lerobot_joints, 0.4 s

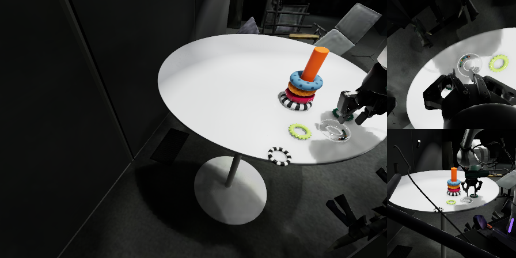R joints 26 11 -29 -151 13 161 16, 427 -46 48, 1 -2 -100, 49 87 -2, 45. Camera 265 536 423, 62 -29 -73, -42 -91 1
{"j1.pos": 25.9, "j2.pos": 11.0, "j3.pos": -28.9, "j4.pos": -151.2, "j5.pos": 13.0, "j6.pos": 161.3, "j7.pos": 16.3, "grip.pos": 51}

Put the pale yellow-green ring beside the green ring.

{"j1.pos": 29.4, "j2.pos": -1.8, "j3.pos": -30.3, "j4.pos": -158.9, "j5.pos": -2.5, "j6.pos": 157.6, "j7.pos": 16.2, "grip.pos": 72}
